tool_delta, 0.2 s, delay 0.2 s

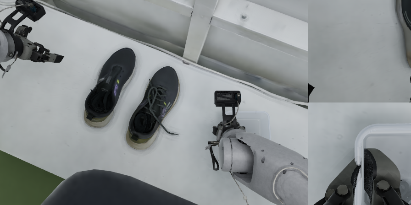R 214 965 177, 5 89 46, 100 -5 -1, 2. L -302 840 370, 34 86 37, 82 -9 -56, 111. Camera 1022, 0 97 25, 100 0 0

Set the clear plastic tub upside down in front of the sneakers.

R543493417526503517498 L512574492478523510501
